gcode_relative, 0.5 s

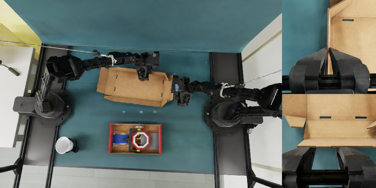R 101 -195 46, 3 48 -88, 100 -8 -1, 30. L 228 -70 42, -2 -57 -82, -100 4 0, 2. Camera -151 -23 1026, 24 1 -97, 5 -100 0

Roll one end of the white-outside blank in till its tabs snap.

T1 G91 G1 X-8.3 Y3.6 Z-4.6 A0.0 B0.0 C0.0 S29.7
T2 G91 G1 X0.0 Y0.0 Z0.0 A0.0 B0.0 C0.0 S0.0
